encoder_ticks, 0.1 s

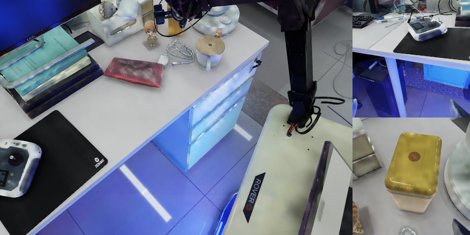R joints -5 113 90 -24 33 34, 508 -440 135, 47 -60 -64, -78 -62 1, 87. L joints -4 0 0 -9 -7 4, 235 301 121, 98 5 -19, 4 -100 -8, 87. Camera 141 270 724, 24 -47 -85, -89 -46 0
1990,3333,3068,1773,2428,2435,87,2003,2045,2054,1944,1967,2094,87

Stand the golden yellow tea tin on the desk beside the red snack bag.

1965,3429,3167,1737,2448,2475,87,2003,2045,2054,1944,1967,2094,87
